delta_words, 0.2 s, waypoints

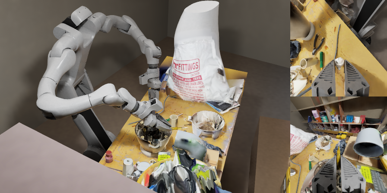R 121 1096 1322, 70 69 21, 11 18 -98, 15. L 55 1252 1731, 3 93 -36, -54 31 78, 38. Camera 1308, 0 56 83, 100 0 0

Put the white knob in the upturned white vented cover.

R right 29 down 4 away 21 tipright 1 close 15 L left 5 up 22 away 10 tipaway 0 close 38
